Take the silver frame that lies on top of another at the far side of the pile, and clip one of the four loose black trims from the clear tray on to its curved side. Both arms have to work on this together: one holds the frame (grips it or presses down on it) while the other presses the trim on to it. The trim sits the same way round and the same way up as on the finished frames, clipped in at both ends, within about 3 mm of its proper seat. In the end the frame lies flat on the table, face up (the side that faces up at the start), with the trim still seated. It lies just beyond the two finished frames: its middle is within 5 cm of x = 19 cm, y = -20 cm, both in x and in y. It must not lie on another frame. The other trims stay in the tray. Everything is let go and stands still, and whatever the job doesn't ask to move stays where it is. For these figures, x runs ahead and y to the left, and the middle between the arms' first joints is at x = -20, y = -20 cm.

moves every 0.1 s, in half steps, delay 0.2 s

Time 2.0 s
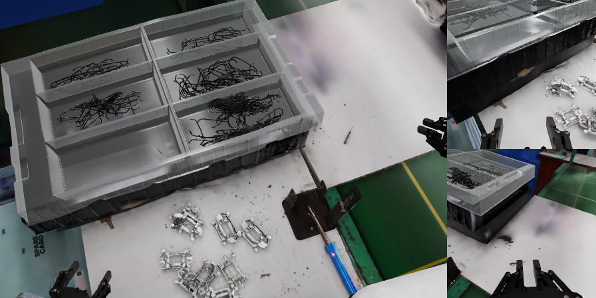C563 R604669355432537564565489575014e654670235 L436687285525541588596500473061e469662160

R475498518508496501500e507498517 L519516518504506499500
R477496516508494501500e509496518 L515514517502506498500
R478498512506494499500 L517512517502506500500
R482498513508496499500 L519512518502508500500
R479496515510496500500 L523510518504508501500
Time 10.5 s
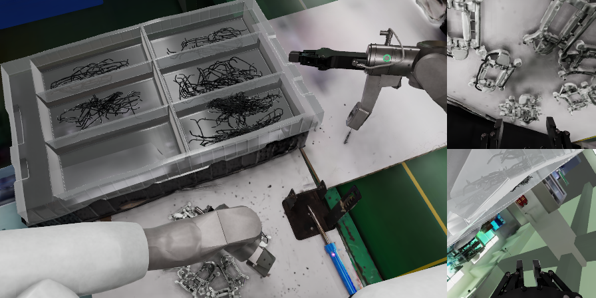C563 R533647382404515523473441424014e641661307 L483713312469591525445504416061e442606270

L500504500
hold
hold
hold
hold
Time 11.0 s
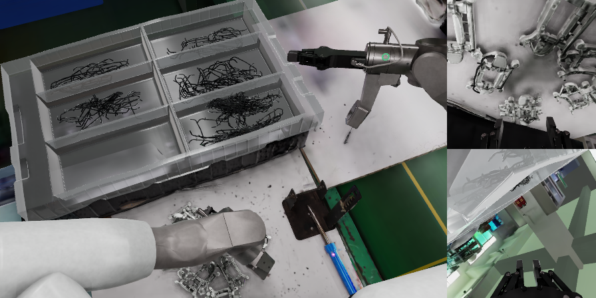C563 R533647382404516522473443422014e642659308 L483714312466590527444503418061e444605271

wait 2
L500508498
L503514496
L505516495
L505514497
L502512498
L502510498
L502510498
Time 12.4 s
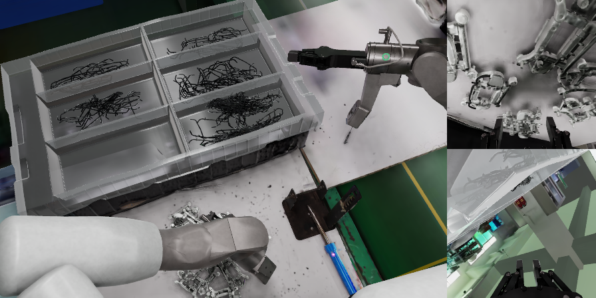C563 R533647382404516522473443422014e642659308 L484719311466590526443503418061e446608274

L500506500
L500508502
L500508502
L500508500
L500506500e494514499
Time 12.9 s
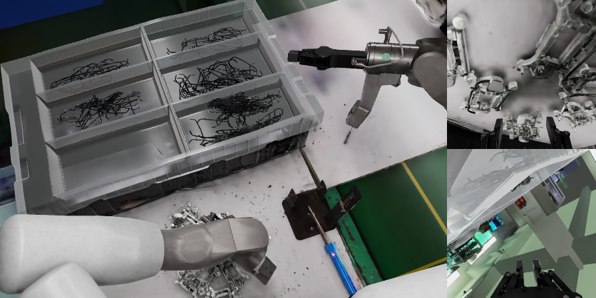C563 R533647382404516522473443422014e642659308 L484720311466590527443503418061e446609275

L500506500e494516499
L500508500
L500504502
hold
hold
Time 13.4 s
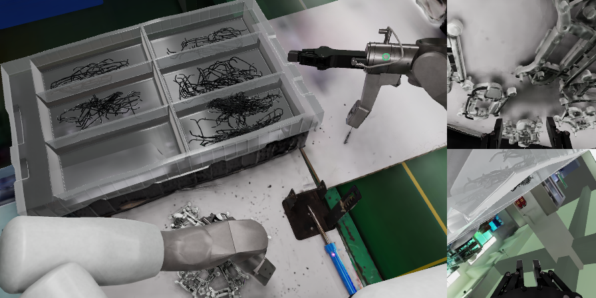C563 R533647382404516522473443422014e642659308 L484722311466590527443503418061e445612275

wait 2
L502500500500498500460
L500500500500498500460
L500500498500500500460
L500500498500500500460
L500500498500500500460
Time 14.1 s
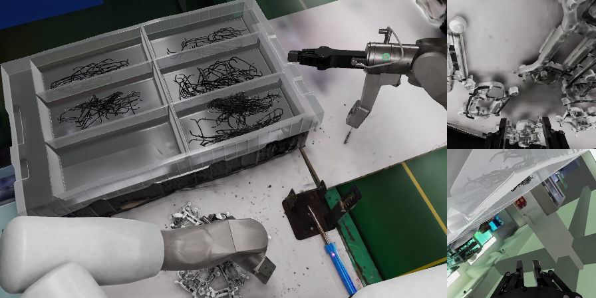C563 R533647382404516522473443422014e642659308 L484722311466590527444503417049e445612275

L500488498
L500476498
L500468502
L500468502
L500472502
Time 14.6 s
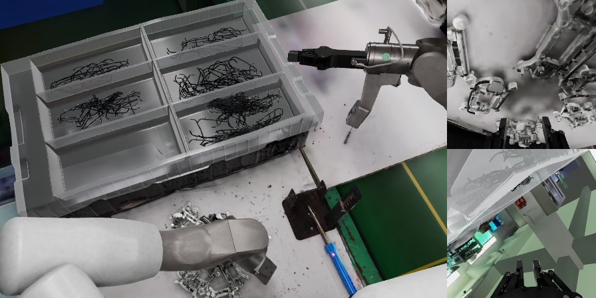C563 R533647382404516522473443422014e642659308 L484720311466590526444503417049e445610274

L500482500
L500492500
hold
hold
hold
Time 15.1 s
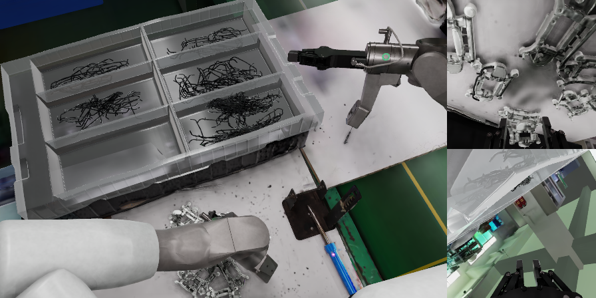C563 R533647382404516522473443422014e642659308 L484716311466590527444503417049e444607272

R494498499509496495500 L506498499498514500490
R490496498518492491500 L512498500496530499490
R486490498520492491500 L512498502496536501490
R486490498520490491500 L512496502498534502490
R484492497520490489500 L512496502498534502490
R484492497520490489500 L510498502496536501490
R483492495520490489500 L510498502496536501490e479502480
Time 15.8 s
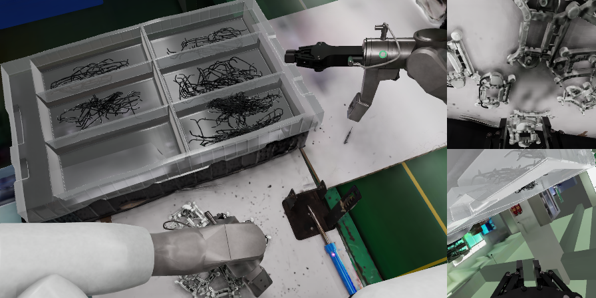C563 R531647382404521518474458413014e640656311 L488715311474591532424501435049e443604270

R485494495518490489500 L508498503498534502490e475510479
R483494493518490487500 L512502500496532499490
R483496493518490487500 L514502500496534501490
R483496491518490487500 L510500504497536504490
R485498491517490485500 L509500506498536502490e475518481
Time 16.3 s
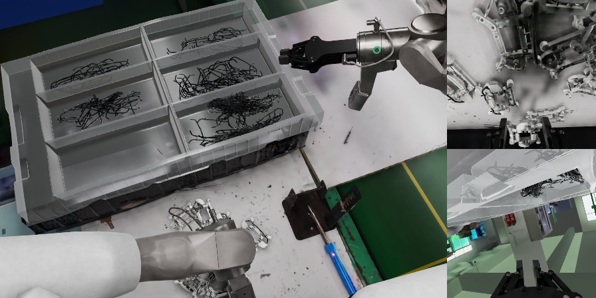C563 R528646381406530514478476405014e638651315 L492715312484592536407499463049e440603266

R483498491517490485500 L507500505498534502490e469530478
R483498491515490484500 L511502504498532502490
R484502489515490484500 L513502506498534502490
R486502487515490482500 L510500510497534504490e486516489
R484504485515490482500 L506500511497534504490e482524489
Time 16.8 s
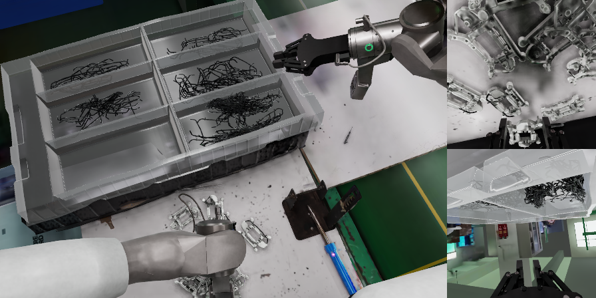C563 R525647379410542512484493402014e636646318 L495714313495593538400496496049e436605263

R482502485515490482500 L513504508498532502490
R485504483514492480500e496454513 L513504508498534502490
R485504483512492480500e496448511 L512504510498536502490e492516497
R490506486514492480500 L508502512499534504490e490520496
R488508486514492480500 L512504510500532502490
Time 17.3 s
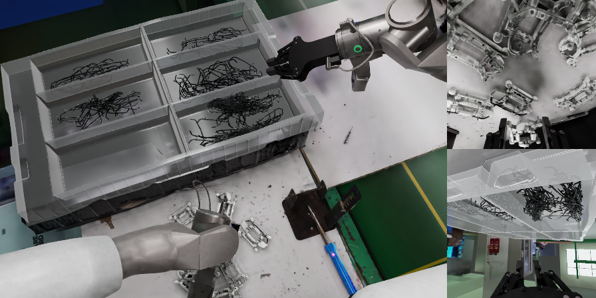C563 R522650376417555511491507401014e633638321 L498715315504593536404493528049e434607261

R485510481512492480500 L514504511498534502490
R483508481512492480500e486446510 L512506512497534504490
R485508481512492478500e486438508 L512504514499534504490e501514508
R488506486512492478500 L510504512501534504490e499518506
R490502488506494487500 L509504506500518500490
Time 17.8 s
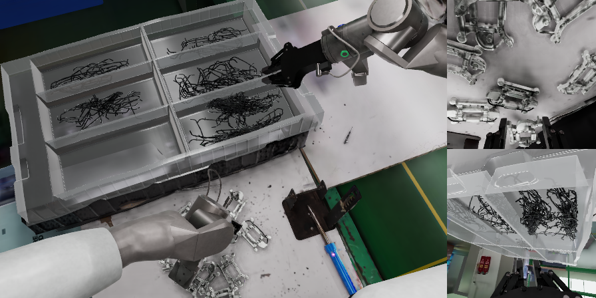C563 R520653373428569513499517402014e631629324 L501715318512594533419491557049e434609262

R490504488506496489500 L507504505498518502490
R492510490509496485500e487456502 L511504508500526502490
R488506486506494487500e488450500 L508504510500520502490
R493504491508496487500 L507504507500518502490
R492504490508496487500 L507504509499520504490
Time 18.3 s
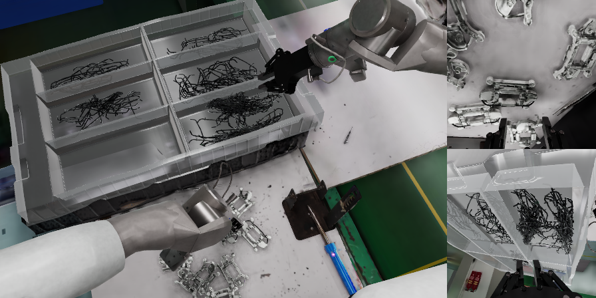C563 R519655371438577515506523403014e627620325 L504716321518594530433489574049e435610264

R490506488506496487500e482460499 L507504509499520504490e507506509
R490504488504496490500e484456497 L505504507502516502490e501510506
R495502495506496491500 L508504503500512500490
R495502495506496491500 L506504503500512500490
R493504493506496491500 L505504505500512502490
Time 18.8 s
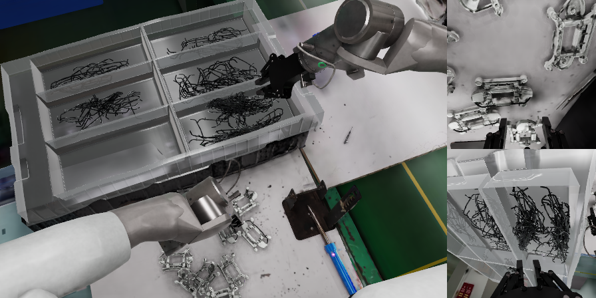C563 R518657369446582517511527404014e624611325 L505716323520594527447487584049e437610266

R493504493505498493500e487466494 L505502505500512502490
R493504493503498494500e487462492 L505502505500512502490
R497502495505496493500 L503502505500510502490
R497500495503498494500 L502502502500506500490e498508502
R495502495503498496500 L502502502500506500490e496510499
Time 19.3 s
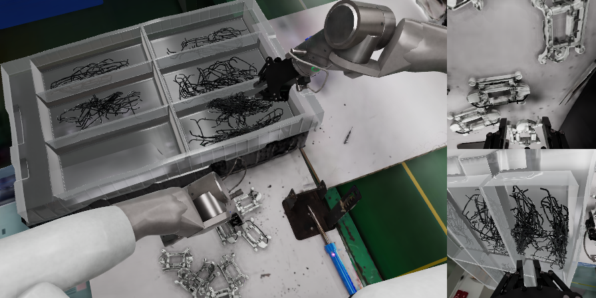C563 R517658368451585519514530406014e621605324 L507717324522594525456487589049e439609268

R495504493503498494500 L504504501500508500490
R495504493503496494500e485476495 L506504503500510500490
R493504491503496494500e485472493 L506504503500510502490
R495502495503498492500 L503504505500510502490
R493504493503498492500 L503502505500510502490
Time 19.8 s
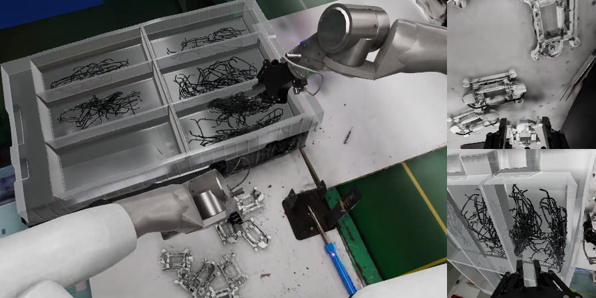C563 R517658367454587520517531406014e619601323 L508717325524594524462486592049e439610269

R493504495503498494500 L501502504500510502490
R497502495503498496500 L502502502500508500490e500508502
R497502495 Le496510499
R497502495e494488497
R496502497e494488497
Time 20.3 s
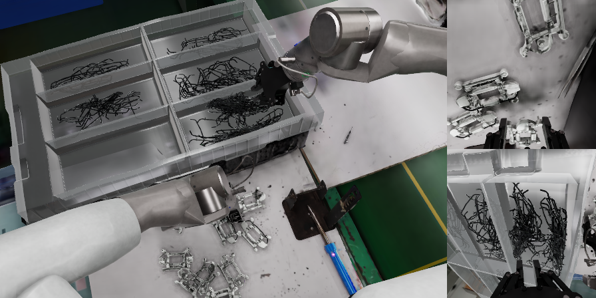C563 R516659367458588522519532407014e616598323 L509717326525594523470485594049e441610270

hold
R496500497
R496500497
R496500497
R496500497
R496500497
R496500497
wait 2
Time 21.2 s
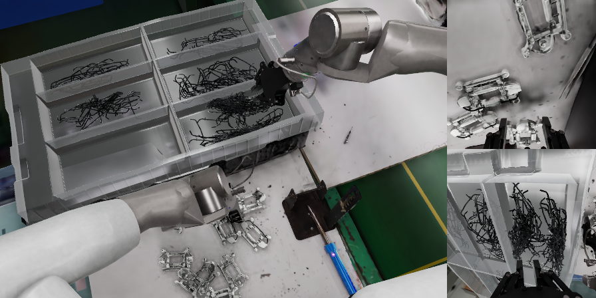C563 R516659366458588522519532407014e616597322 L509717326525594522470486594049e440610270

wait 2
R496506501496502497500e487498502
R483516503489512494500e460498507
R467528500479522490500e431502512
R456536494473524489500e412506513
R455536490475522490500e417510508
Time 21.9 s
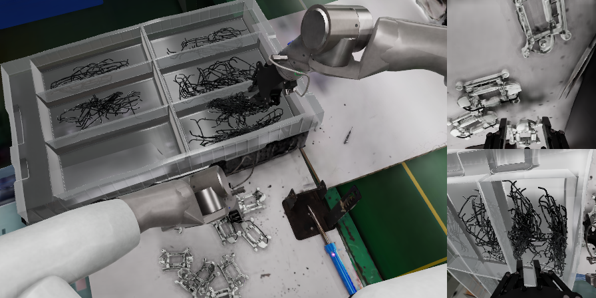C563 R513660367462590520514527405014e611597323 L509717326525594522470486594049e440610270

R469526493485516493500e442508504
R485514493492506497500e475506502
R498504500
hold
hold
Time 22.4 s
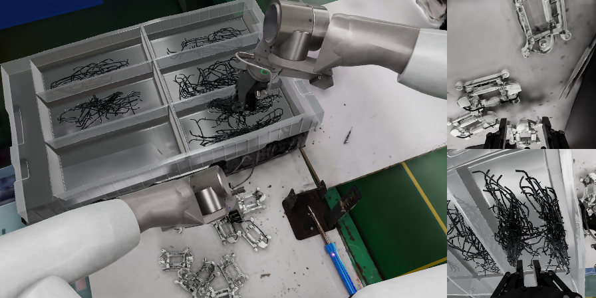C563 R506666365469594511503513401014e597598325 L509717326525594522470486594049e440610270

hold
R496510499496504497500e488502500
R482526497489510492500e454504498
R466542494484518487500e417506490
R455542492484522487500e398508482
R451530492488520488500e404510477
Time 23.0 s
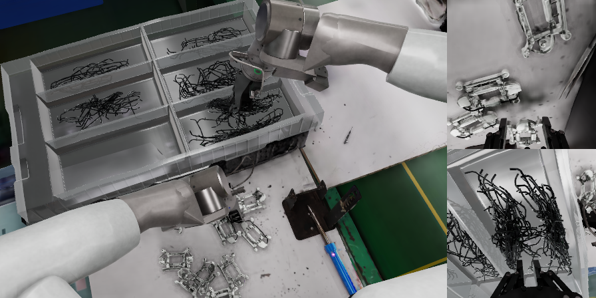C563 R504669365472596508498507400014e591598324 L509717326525594522470486594049e440610270

R464516496493514493500e432510482
R482508499498506498500e471504491
R499504504
hold
hold
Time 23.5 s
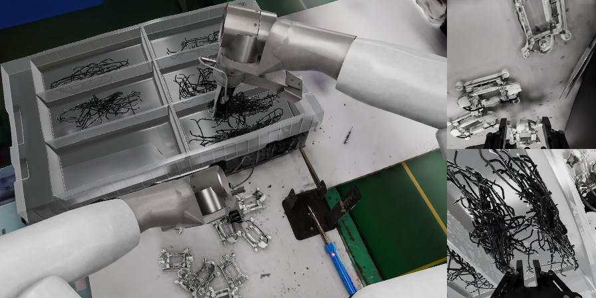C563 R495674363479598503486500401014e574600321 L509717326525594522470486594049e440610270

hold
R502504500 L500504500
R500508498 L500508500
R501510496 L500510500
R501508496 L500512500
R502506498 L500512500
R500506498 L500510498
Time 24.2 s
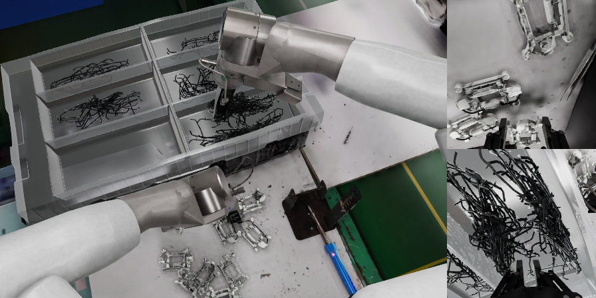C563 R495675363480598504486501401014e574600321 L509719326525594522469486594049e440611270

R500506498e497492495 L500508500
R501506496e497492495 L500508500
R504504503 L500508500
R500504500 L500510500e496516501
R502506498 L500510500e496516501
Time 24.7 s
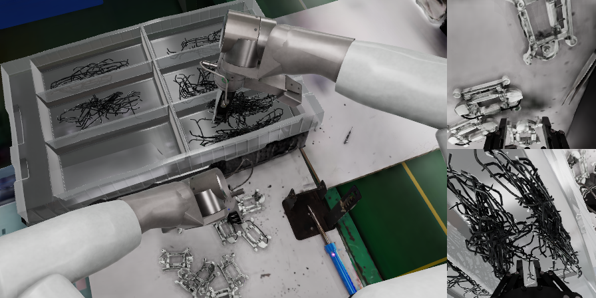C563 R496677363479598503485500401014e574600321 L508720326525594522469486594049e440612271

R502508498 L502508498
R502510498 L502506498
R502512498 L502506500
R503514496 L502506502
R503514496 L502504502
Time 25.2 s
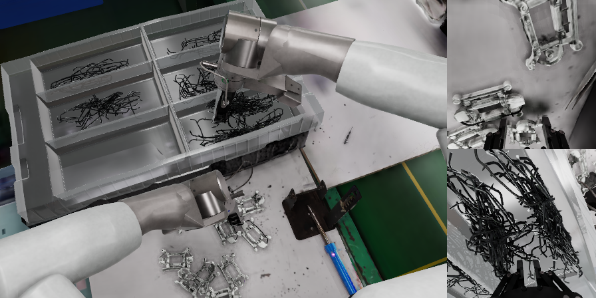C563 R495677363479598504485501401014e575600321 L508723325525594522470486594049e440615271

R503514496e496498497
R505514497e496498497
R505514497
R505514497
R505514497
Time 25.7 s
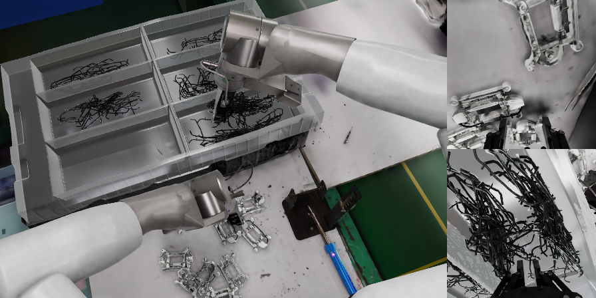C563 R495677363478597503485500401013e575599320 L508723326525594522470486594049e440615271

R505514497
R505512497
R505514497
R505514497
R505514497
R505514497
R505514497
R505514497
R505514497500498498495
R505514497500498498495
R507512497501498496495
R506510499501500496495
R506510499
R506508501
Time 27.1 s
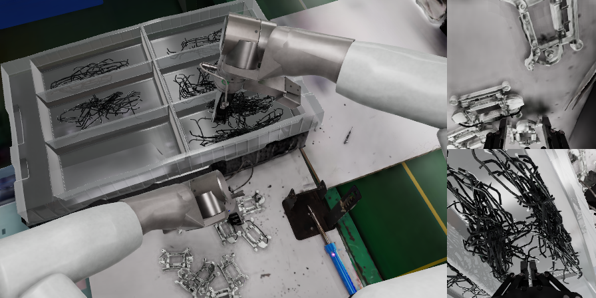C563 R495677363478598504486500401003e574599320 L509723326525594522470486594049e440615271

R506508501
R506508499
R506508499498500498508
R506508501
R504508501
R504508501
R504508499
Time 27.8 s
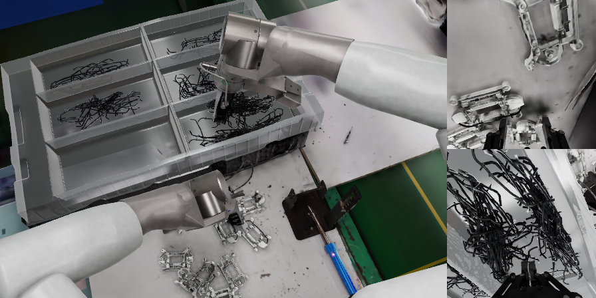C563 R495677363479598503486500401002e574599320 L509723326525594522470486594049e440615271

R504508499
R504508499
R504508499
R504508499
R504508499
R504508499
R504508499
R504508499
R501492504e498498498
R496454511e488490490
R491418515e479482482
R489420514e485482483
R494458509e493490491
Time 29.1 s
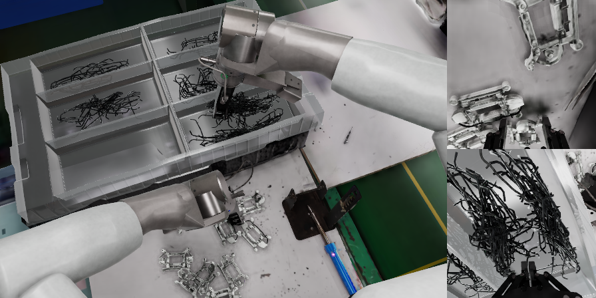C563 R495672363480598502486499401002e572599319 L509723326525594522470486594049e440615271

R496488499
R498498498
hold
hold
R503498494495500503500e511498504
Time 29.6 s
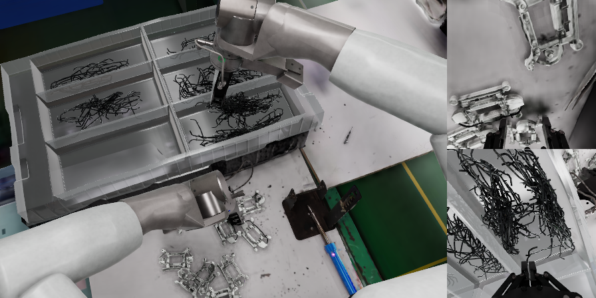C563 R494665365480598503486500401002e571597318 L509723326525594522470486594049e440615271

R516500480485502507500e532496514
R533500461469506515500e563496525
R547490441454508522500e592498530
R555472426444510529500e617502530
R558448413439510536500e634506525
R561424405438508540500e644512515
